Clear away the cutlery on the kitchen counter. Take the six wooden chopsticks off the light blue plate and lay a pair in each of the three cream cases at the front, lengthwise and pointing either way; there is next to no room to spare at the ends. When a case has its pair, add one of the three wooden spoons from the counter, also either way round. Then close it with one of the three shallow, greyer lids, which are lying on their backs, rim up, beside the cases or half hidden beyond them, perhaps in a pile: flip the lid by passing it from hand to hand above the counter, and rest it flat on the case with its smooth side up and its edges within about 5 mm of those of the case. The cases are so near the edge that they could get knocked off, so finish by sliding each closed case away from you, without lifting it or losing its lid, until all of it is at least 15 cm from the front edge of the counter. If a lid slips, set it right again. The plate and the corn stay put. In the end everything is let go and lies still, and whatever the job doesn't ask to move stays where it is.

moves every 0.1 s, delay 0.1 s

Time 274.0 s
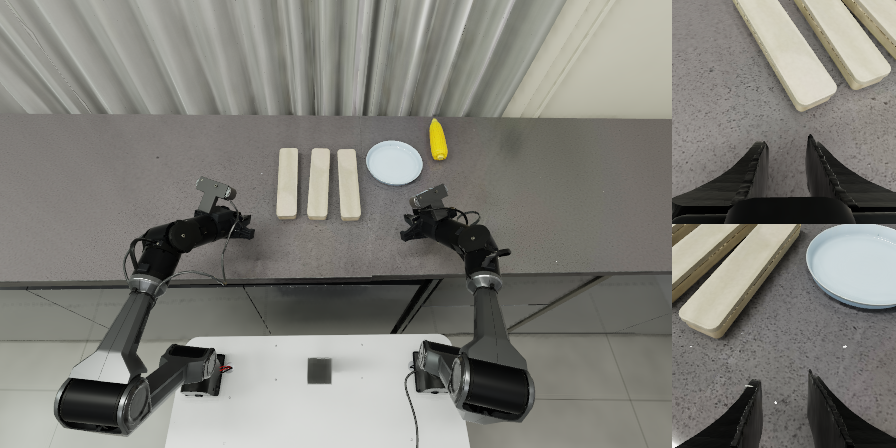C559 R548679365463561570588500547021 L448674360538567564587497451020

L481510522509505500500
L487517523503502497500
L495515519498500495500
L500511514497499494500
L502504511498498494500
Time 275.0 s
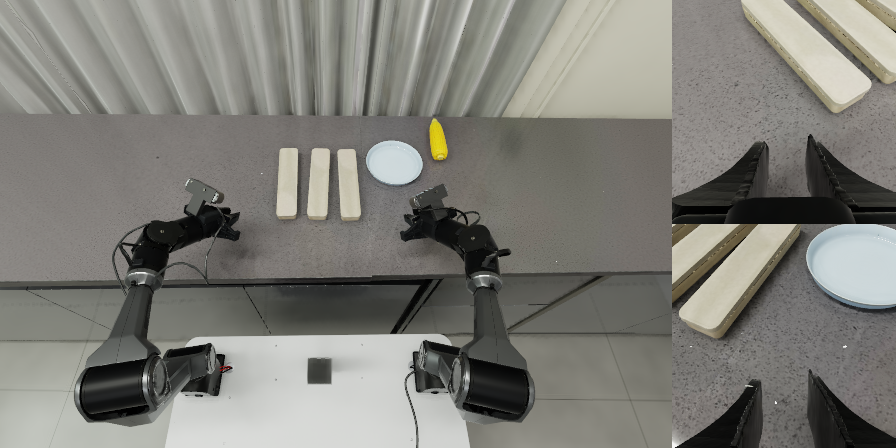C559 R548679365463561570588500547021 L443679366541563566584502446020

L501497503
L501498501
hold
hold
hold
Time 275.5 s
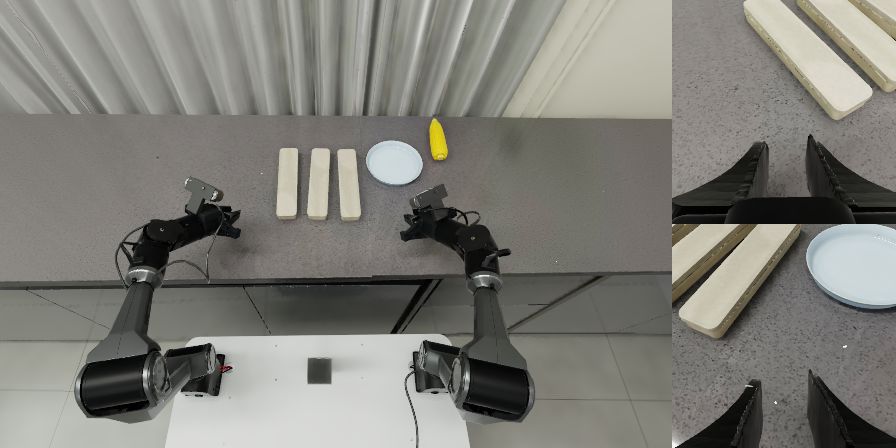C559 R548679365463561570588500547021 L443679367542561567585500447020

hold
hold
hold
hold
hold
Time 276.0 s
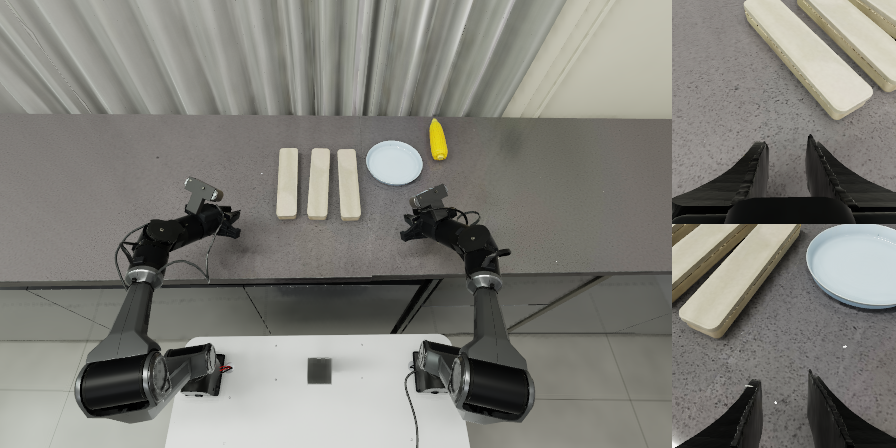C559 R548679365463561570588500547021 L443679367542561567585500447020

hold
hold
hold
hold
hold
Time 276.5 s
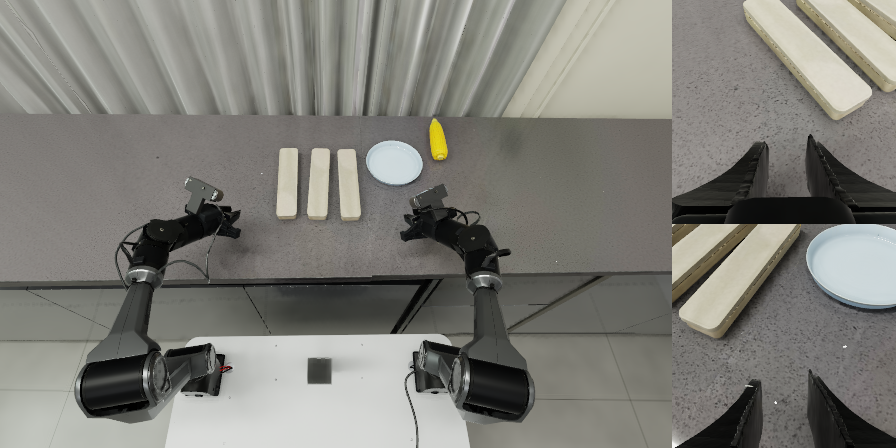C559 R548679365463561570588500547021 L443679367542561567585500447020

done
